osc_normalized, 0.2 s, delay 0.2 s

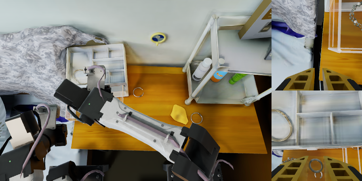R 299 122 170, 62 4 -78, 3 -100 -3, 19. L 169 271 123, 45 2 -89, 6 -100 1, 10. Camera 65 -4 776, 35 0 -94, -1 -100 0

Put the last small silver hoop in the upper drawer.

[-0.003, 0.004, -0.046, 0.000, 0.000, 0.000, 0.64, 0.000, 0.000, 0.000, 0.000, 0.000, 0.000, 0.79]
